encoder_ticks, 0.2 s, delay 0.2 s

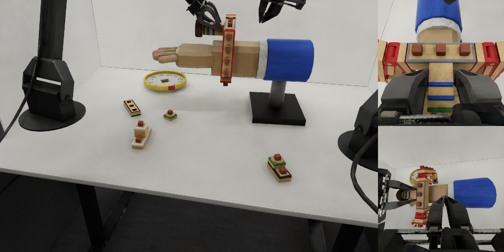R joints 22 2 9 1 42 23, 443 -98 302, 53 26 -81, 7 -96 -26, 0. L joints -14 22 -8 -49 67 88, 455 31 273, 5 -72 -69, -100 -7 -1, 31. Camera -451 -73 476, 84 17 -52, 20 -98 0
2302,2072,2155,2065,2528,2304,0,1884,2297,1960,1491,2812,3050,31

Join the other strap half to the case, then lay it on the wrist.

2302,2072,2155,2065,2528,2304,0,1889,2303,1975,1481,2797,3065,0
